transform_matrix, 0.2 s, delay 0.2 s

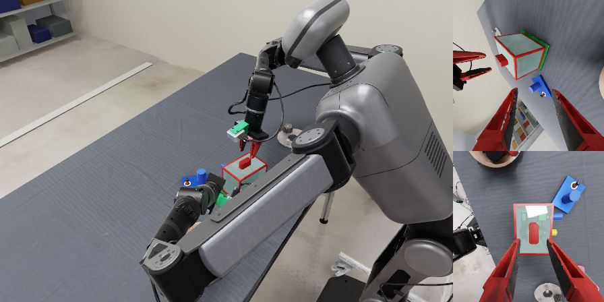R 297 6 179, 7 24 -97, 96 -28 0, 44. L 306 176 138, 23 -76 -61, 8 64 -76, 51. Camera -140 808 906, 42 -66 -63, -84 -54 0
right matrix: 0.275 0.959 0.066 0.297 0.929 -0.283 0.238 0.006 0.247 -0.004 -0.969 0.179; gripper: 0.044
left matrix: -0.970 0.079 0.228 0.306 -0.125 0.644 -0.755 0.176 -0.207 -0.761 -0.615 0.138; gripper: 0.051

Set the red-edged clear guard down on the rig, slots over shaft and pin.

done
